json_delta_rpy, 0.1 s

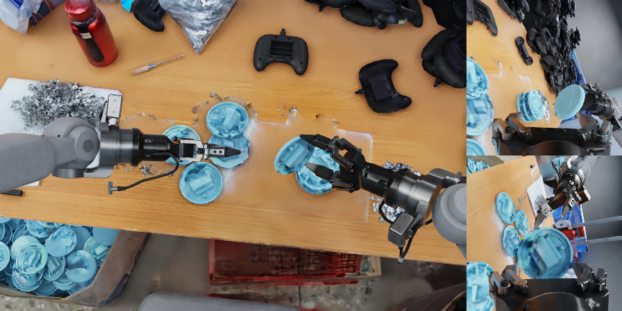R 457 -131 146, 39 86 -33, 30 22 93, 83. L 447 2 131, 15 -95 -26, -33 -29 90, 87. Camera 113 -35 1142, 31 3 -95, 11 -99 0

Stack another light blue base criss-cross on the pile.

{"right": {"position": {"x": 1.4, "y": -6.8, "z": -3.9}, "rotation": {"roll": -2.0, "pitch": 3.8, "yaw": -1.5}, "grip": 0.88}, "left": {"position": {"x": 2.9, "y": 2.5, "z": -3.8}, "rotation": {"roll": 3.7, "pitch": -0.6, "yaw": 1.3}, "grip": 1.00}}
